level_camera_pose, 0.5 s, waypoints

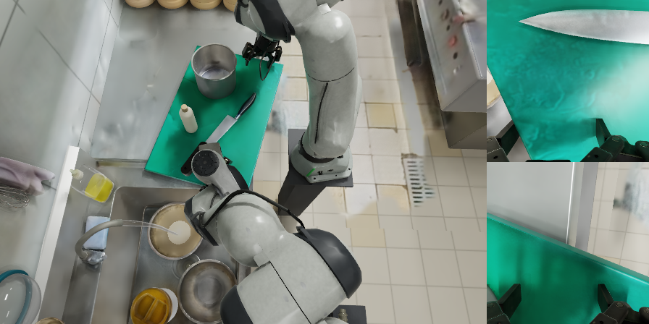R 56 1033 815, -25 97 -7, 97 25 7, 88. L -91 1054 334, 2 98 21, 58 -18 80, 88. Camera 1079, 0 94 35, 100 0 0
R514758454475597493597525507088 L477764333502598521558482580088

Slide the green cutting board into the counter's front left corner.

R513763455476597491596525509088 L479761341500597525558480579088
